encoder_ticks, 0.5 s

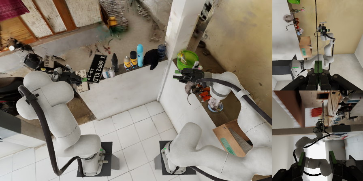R joints 54 -68 -78 -144 29 120 -11, 424 -292 395, 21 98 0, 0 0 -100, 56. L joints 5 17 34 -121 -66 59 57, 443 327 327, 0 -100 -1, -1 -1 100, 4. Camera -138 -30 1186, 49 0 -87, -2 -100 -1
2658,1272,1161,406,2376,3414,1925,56,2105,2240,2433,675,1296,2714,2700,4

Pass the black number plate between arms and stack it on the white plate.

2663,1270,1160,409,2374,3414,1926,55,2288,2484,2421,920,1244,2608,2729,0
